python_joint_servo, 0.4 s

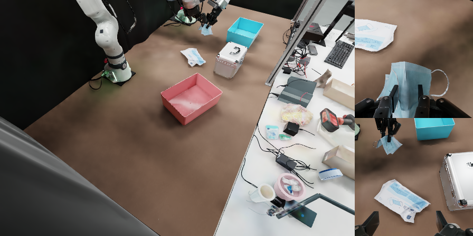R joints 36 -14 2 -134 35 137 -69, 397 -138 344, 5 53 -85, 99 -11 -1, 88. L joints -18 -4 -6 -150 -48 127 137, 304 269 138, -33 -50 -80, -84 55 0, 33. Camera 859 -1158 865, -29 50 -82, 85 52 2
right.servo_j([0.627, -0.250, 0.026, -2.335, 0.612, 2.386, -1.197])
right.gripper.move(0.088)
left.servo_j([-0.308, -0.073, -0.097, -2.626, -0.837, 2.221, 2.392])
left.gripper.move(0.033)

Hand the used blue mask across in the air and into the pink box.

right.servo_j([0.673, -0.155, 0.029, -2.320, 0.725, 2.476, -1.310])
left.servo_j([-0.342, -0.151, -0.148, -2.584, -0.911, 2.224, 2.189])
left.gripper.move(0.000)
